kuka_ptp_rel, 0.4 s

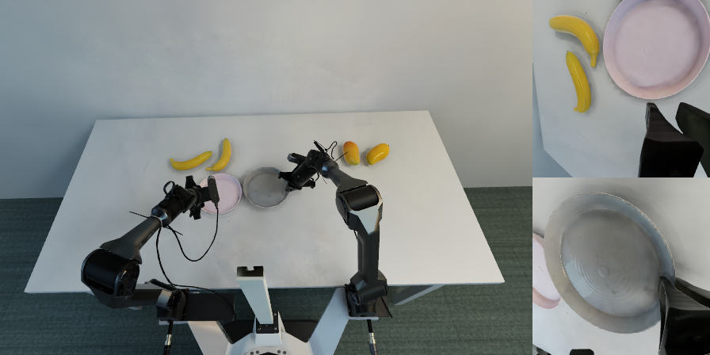R joints 17 119 -83 29 51 6, 397 -98 35, 7 39 -92, -10 -91 -40, 3. L joints -20 80 -48 23 37 44, 322 228 117, 51 3 -86, -85 -17 -50, 25. Camera -170 -26 995, 54 1 -84, -2 -100 -3

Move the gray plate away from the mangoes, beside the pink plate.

R: PTP_REL {A1 -0.07, A2 0.87, A3 -0.18, A4 -0.09, A5 0.09, A6 0.17}
R: GRIP(0.0)
L: PTP_REL {A1 -6.45, A2 -2.90, A3 8.10, A4 5.20, A5 -5.71, A6 -6.28}
